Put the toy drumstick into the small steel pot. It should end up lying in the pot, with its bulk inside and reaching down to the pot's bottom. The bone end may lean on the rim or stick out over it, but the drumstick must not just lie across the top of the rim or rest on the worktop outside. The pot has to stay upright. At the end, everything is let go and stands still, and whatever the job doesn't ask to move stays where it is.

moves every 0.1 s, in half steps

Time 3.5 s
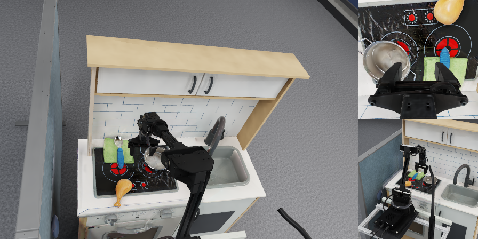C546 R518699394501600496401501486056

R490500477506514499500
R488498456512530497500
R481496443512530497500
R478492446514528498500
R480496447514528498500
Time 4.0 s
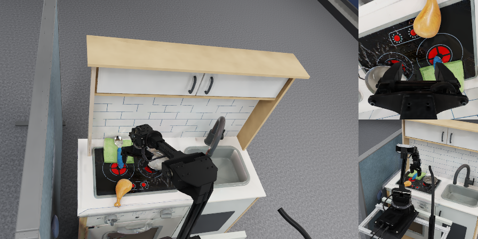C546 R513700384502600505401501515056

R483498447514528498500
R481500448514526498500
R484502455511522498500
R488502466507514498500
R494508475504510498500
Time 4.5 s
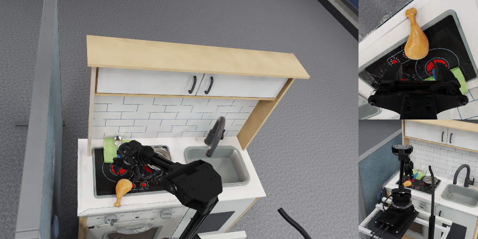C546 R509701373505599513407500537056

R499514482504508498500
R502514484502506497500
R502512487502504497500
R503510490502504497500
R504510488500504497500
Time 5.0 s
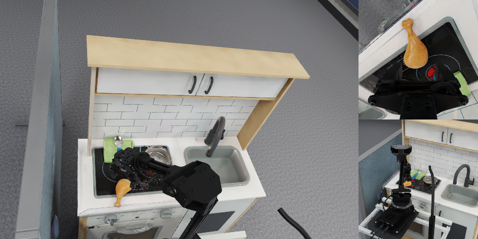C546 R507703370506599515409499542056

R503512490501504498500
R504512491502506497500
R506506492
R506504495
R508504499
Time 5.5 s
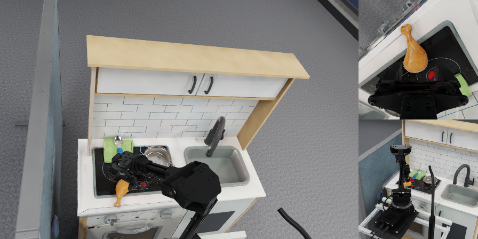C546 R506704369506598516410498544056

R510502500
R510502500
R507502500
R507502500
R504502501
hold
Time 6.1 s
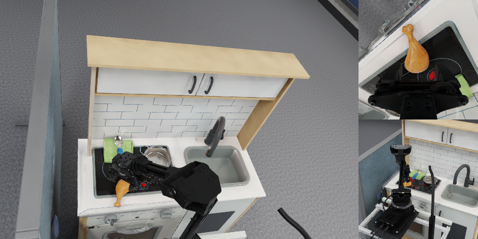C546 R507705368507598516410499544056

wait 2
R503516500
R503528500
R504530498
R503516500
R503514500497500500500
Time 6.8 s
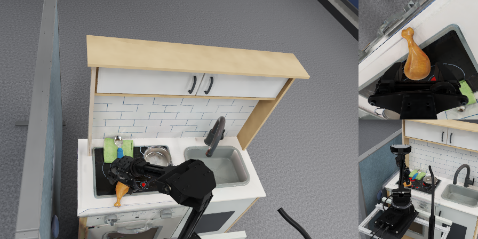C546 R507709368507598517410499543056

R502514501
R504516501
R504516501498502499500
R504516501
R504516501
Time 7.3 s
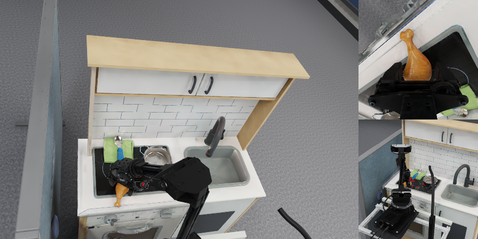C546 R508713368507598516410499544056

R504510501
R502506501
hold
hold
hold
hold
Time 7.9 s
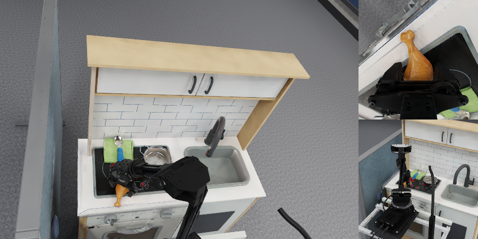C546 R508714368507599515410500544056

R502500501500502500464
R500500500500500500464
R500500500500500500476
R502500501500500500478
R502498501500500500478
R500498500500500500478
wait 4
R508466513498506503490
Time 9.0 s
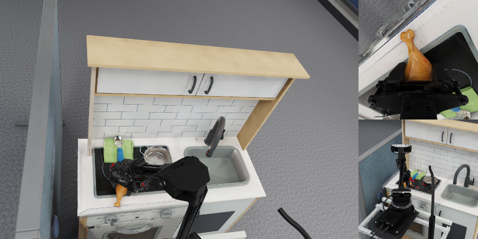C546 R508714368507599515410500544043

R511432528497510508490
R520436540495522516490
R522452544494530521490
R534474541488532516490
R536482542485532516490
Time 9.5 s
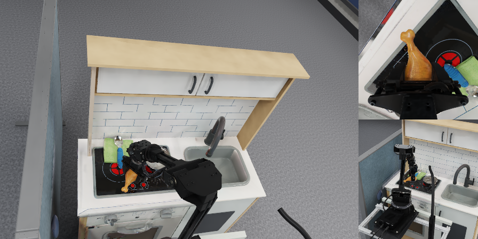C546 R514704376498600504421496561043

R536484545485532516490
R539486545486532515490
R539490545488532516490
R538492546487532518490
R538494546485532516490
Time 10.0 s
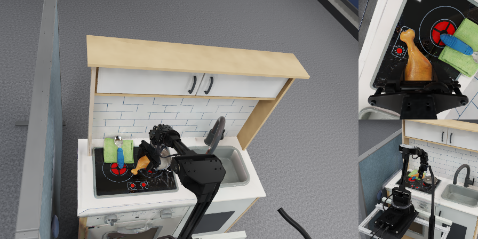C546 R523700387484599494441495580043

R539498545485532516490
R536500542488530516490
R531502536489528514490
R524502528492522511490
R519506524494516508490
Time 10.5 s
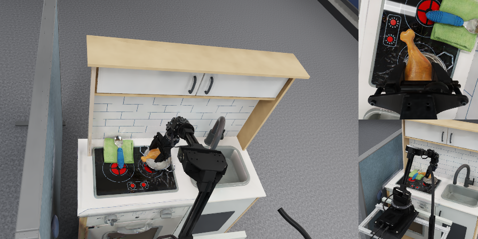C546 R530700395471595490460498591043

R514506521495512506490
R511506516496508505490
R508506513496508505490
R506504512496508505490
R506504512496506505490
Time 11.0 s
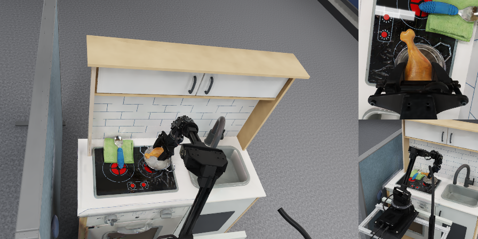C546 R533702398468594488465500594043

R508504513496506505490
R503502510498506503490
R500500507
R498498503
R498496503
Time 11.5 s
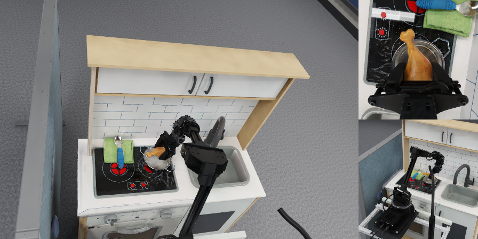C546 R534703400467594488468501595043

R495496504
R496498502
hold
hold
hold
R497514498500498500490
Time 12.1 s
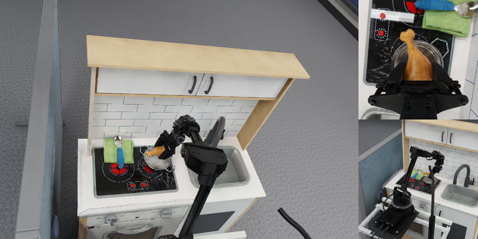C546 R534703400466593488468500595043

R494528495500496500490
R493532492
R495526494500496500490
R496522492
R496520495
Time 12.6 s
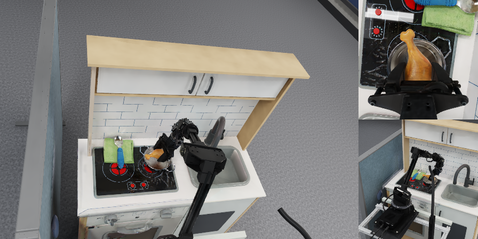C546 R534707400466593489468500595043

R496520495
R496520495
R498520493
R498518493500496500490
R496514495
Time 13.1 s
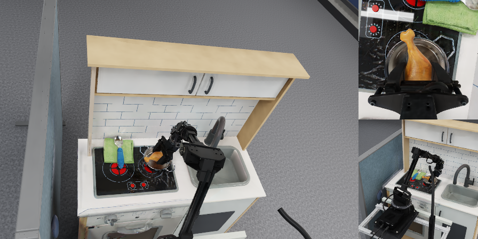C546 R534711400466593489468500595043

R496508495
R496504495
R496504495
R496504495
R496504495
R498502496
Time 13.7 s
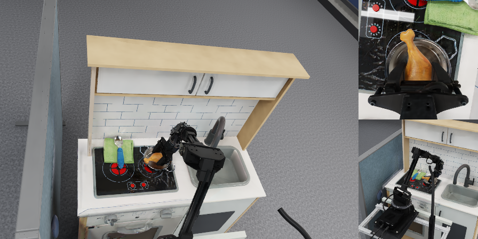C546 R534712400466593488468500595043

hold
hold
hold
R500500500500500500514
R500500500500500500511
R500500500500500500508
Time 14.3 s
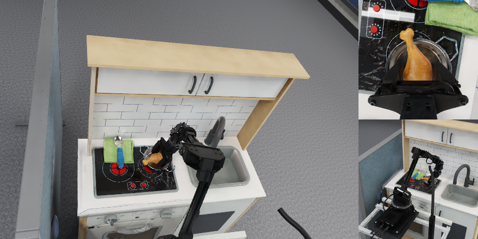C546 R534712399466593488467500594052

hold
hold
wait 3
R502462504501500498500
R504424508504500498500
R502410507
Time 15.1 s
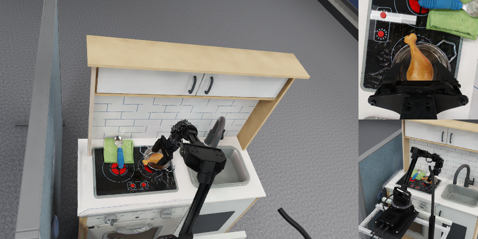C546 R533706398465593487467501594053

R503408510507500498500
R505446506
R504478505
R503492502
R503494502
R503494502
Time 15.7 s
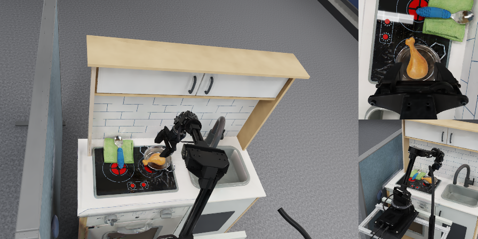C546 R533697399465593489467499594053

R503494502
R502496501
R502496501
hold
hold
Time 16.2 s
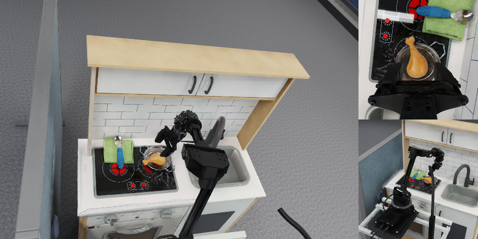C546 R534696400466593489467499594053

hold
hold
hold
hold
hold
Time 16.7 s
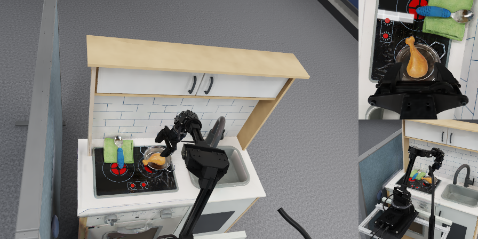C546 R534696400466593489467499594053

hold
hold
hold
hold
hold
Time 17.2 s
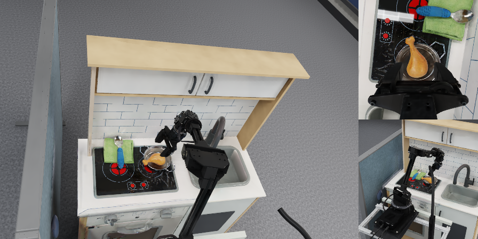C546 R534696400466593489467499594053

done
